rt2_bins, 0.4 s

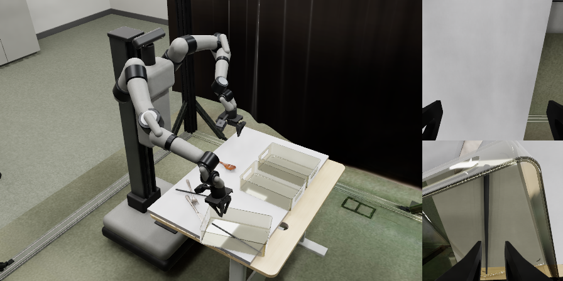R 552 -289 91, 19 0 -98, 8 100 2, 20. L 314 178 128, 1 1 -100, -100 1 -1, 89. Camera 1153 -1301 1239, -45 69 -56, 84 54 0

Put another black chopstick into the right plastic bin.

0 93 143 148 129 127 145 196 128 128 128 128 128 128 3
